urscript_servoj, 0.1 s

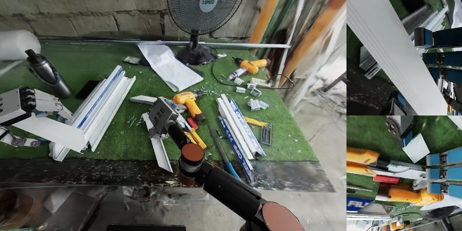R joints 159 -95 6 49 -3 -24 -147, 648 -162 20, 24 -58 -78, -97 -14 -19, 49, tips -100 -60 139, -108 -124 141, -79 -137 137, -55 -157 135. L joints -125 -63 -86 93 -92 -56 -131, 523 259 169, 8 -7 -99, 92 -39 10, 37, tips -103 50 143, -111 134 142, -73 132 134, -27 109 93. Camera 290 -193 582, 59 3 -81, 2 -100 -2
servoj([2.7759, -1.6507, 0.1108, 0.8522, -0.0501, -0.4103, -2.5591]) # right
rq_move(167) # right
set_thumb([-0.100, -0.060, 0.139]) # right
set_index([-0.108, -0.124, 0.141]) # right
set_middle([-0.079, -0.137, 0.137]) # right
set_ring([-0.055, -0.157, 0.135]) # right
servoj([-2.1827, -1.1058, -1.4971, 1.6157, -1.6117, -0.9851, -2.2824]) # left
rq_move(190) # left
set_thumb([-0.103, 0.050, 0.143]) # left
set_index([-0.111, 0.134, 0.142]) # left
set_middle([-0.073, 0.132, 0.134]) # left
set_ring([-0.027, 0.109, 0.093]) # left

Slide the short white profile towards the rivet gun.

servoj([2.7705, -1.6550, 0.1130, 0.8431, -0.0601, -0.4062, -2.5538]) # right
rq_move(162) # right
set_thumb([-0.099, -0.061, 0.139]) # right
set_middle([-0.079, -0.137, 0.136]) # right
set_ring([-0.055, -0.156, 0.134]) # right
rq_move(202) # left
set_thumb([-0.104, 0.050, 0.143]) # left
set_middle([-0.074, 0.133, 0.135]) # left
